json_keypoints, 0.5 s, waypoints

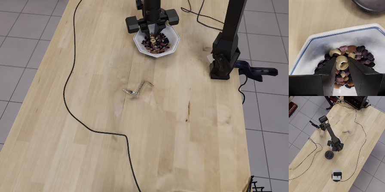R 257 -133 32, -4 3 -100, -95 -30 3, 19. Camera 247 418 597, 3 -45 -89, -100 -7 0
{"arm": {"points": [261.4, -137.0, 152.0, 275.7, -127.6, 31.6, 238.4, -139.3, 32.6]}}

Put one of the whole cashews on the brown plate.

{"arm": {"points": [261.5, -137.5, 163.4, 274.8, -127.7, 43.2, 240.1, -138.1, 44.0]}}
